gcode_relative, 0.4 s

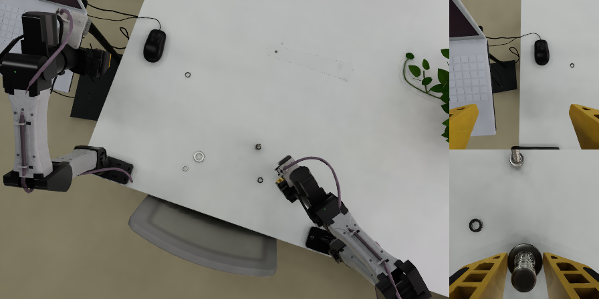R 156 -173 45, 27 42 -87, 83 -56 -1, 35. L 273 443 315, 49 0 -87, 1 -100 0, 94. Camera 72 8 1246, 8 3 -100, 32 -95 0

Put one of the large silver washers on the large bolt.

T1 G91 G1 X-0.6 Y-0.1 Z0.6 A0.0 B0.0 C0.0 S0.0
